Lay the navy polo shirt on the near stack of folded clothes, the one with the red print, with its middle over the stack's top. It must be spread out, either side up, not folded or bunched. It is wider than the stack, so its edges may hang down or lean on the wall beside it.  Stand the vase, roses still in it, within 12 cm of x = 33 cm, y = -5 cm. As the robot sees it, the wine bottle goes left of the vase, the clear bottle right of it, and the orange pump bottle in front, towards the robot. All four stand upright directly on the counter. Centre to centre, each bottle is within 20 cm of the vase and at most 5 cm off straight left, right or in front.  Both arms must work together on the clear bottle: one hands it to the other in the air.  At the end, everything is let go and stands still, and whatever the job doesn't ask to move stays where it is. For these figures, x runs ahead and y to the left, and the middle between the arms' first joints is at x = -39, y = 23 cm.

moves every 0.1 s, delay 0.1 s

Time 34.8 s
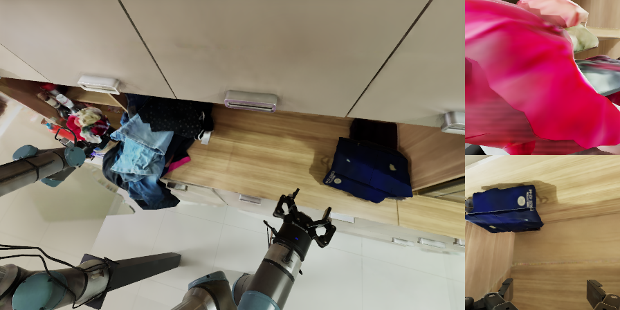C566 R540643279554534577418500557087 L325685375547516587588499453060

L493480485500498500490
L493479485500497500490
L493479486
L493479486
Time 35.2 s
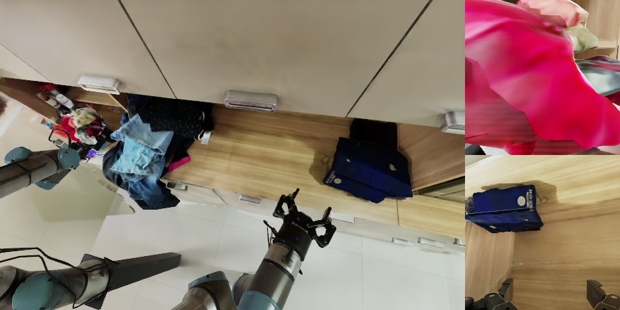C566 R540643279554534577418500557087 L323681371545516588589499454060

L493479486501498500490
L492479486
L492479486501498500490
L492479486
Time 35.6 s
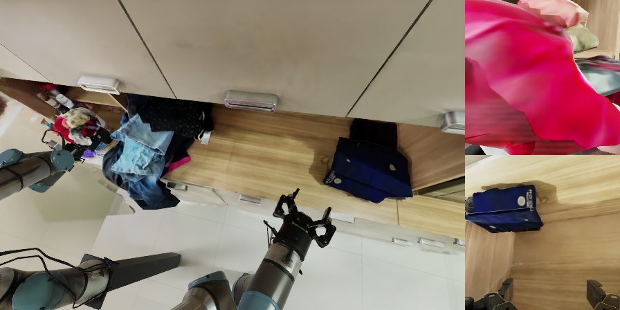C566 R540643279554534577418500557087 L321675368543516589590500456060

L492479486500498500490
L492479486
L492479486500497500490
L492479486
